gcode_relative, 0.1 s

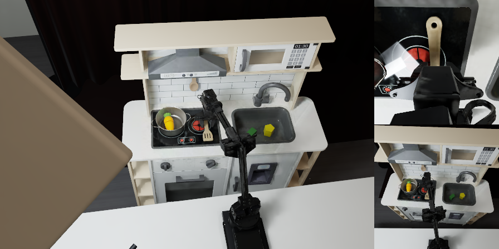R 375 80 78, -13 1 -99, -5 -100 -1, 30. Camera -505 271 1289, 59 -7 -80, -12 -99 0

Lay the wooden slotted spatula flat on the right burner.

G91 G1 X-2.1 Y0.9 Z18.4 A0.0 B-1.7 C-0.1 S30.8
